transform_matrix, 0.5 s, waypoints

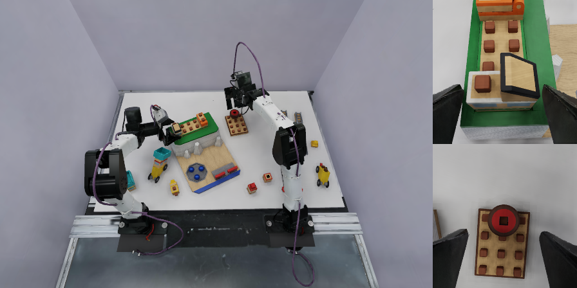R 549 -105 137, 69 20 -70, 27 -96 0, 76. L 393 185 138, 41 -88 -25, -91 -42 -1, 88. Camera -173 14 950, 51 -2 -86, -1 -100 1
right matrix: 0.670 0.272 0.691 0.549 0.189 -0.962 0.195 -0.105 0.718 0.000 -0.696 0.137; gripper: 0.076
left matrix: 0.102 -0.906 0.411 0.393 -0.232 -0.424 -0.876 0.185 0.967 -0.006 -0.253 0.138; gripper: 0.088

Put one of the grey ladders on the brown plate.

right matrix: 0.681 0.271 0.680 0.549 0.192 -0.963 0.191 -0.105 0.706 0.001 -0.708 0.136; gripper: 0.074
left matrix: 0.096 -0.906 0.412 0.394 -0.230 -0.423 -0.877 0.185 0.968 -0.011 -0.249 0.142; gripper: 0.087
